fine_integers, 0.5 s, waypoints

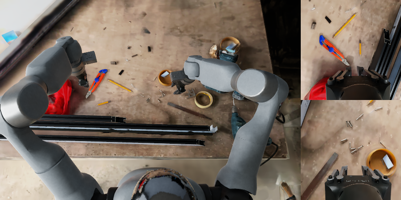R 525 -118 47, 5 23 -97, 98 19 10, 38. L 510 301 190, 0 0 -100, -97 -26 0, 17. Camera 54 29 1257, 33 -2 -94, -4 -100 1
52468,-11837,4710,-19091,-23438,-3208,3751,51031,30146,19048,24853,-19136,-22,1653

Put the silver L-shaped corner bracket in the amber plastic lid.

49880,-20048,5656,-18149,-24610,-1080,3783,51047,30140,19070,24847,-19132,-22,1671
